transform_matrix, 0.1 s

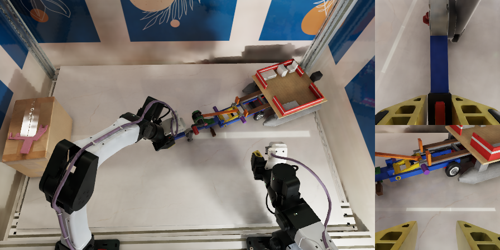R 272 -265 135, 91 1 -42, 0 -100 -1, 34. L 371 43 46, 18 -45 -88, -92 -40 2, 18. Camera -37 -10 905, 48 -1 -88, -2 -100 0
right matrix: 0.420 0.001 0.908 0.272 -0.008 -1.000 0.005 -0.265 0.908 -0.009 -0.420 0.135; gripper: 0.034
left matrix: 0.360 -0.915 0.182 0.371 -0.799 -0.403 -0.447 0.043 0.483 0.016 -0.876 0.046; gripper: 0.018

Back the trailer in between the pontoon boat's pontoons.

right matrix: 0.419 0.001 0.908 0.272 -0.008 -1.000 0.005 -0.265 0.908 -0.009 -0.419 0.135; gripper: 0.035
left matrix: 0.345 -0.919 0.192 0.383 -0.793 -0.395 -0.465 0.021 0.503 0.008 -0.864 0.043; gripper: 0.016
